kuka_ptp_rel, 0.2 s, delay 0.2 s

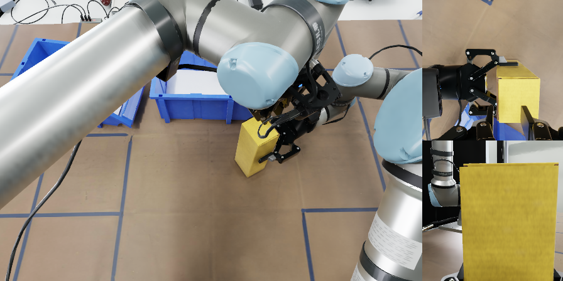R joints 80 -47 91 -43 -41 180, 447 -106 117, -50 86 1, 86 50 0, 74. L joints -127 -114 -73 -83 91 114, 461 -129 258, 1 -1 -100, -49 87 -1, 34. Camera 152 2 771, 44 -1 -90, -2 -100 0

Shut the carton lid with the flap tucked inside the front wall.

R: PTP_REL {A1 0.01, A2 0.10, A3 -0.20, A4 0.10, A5 0.02, A6 0.00}
R: GRIP(87.6)
L: PTP_REL {A1 0.57, A2 0.86, A3 0.16, A4 -1.00, A5 -0.01, A6 0.57}
L: GRIP(33.6)
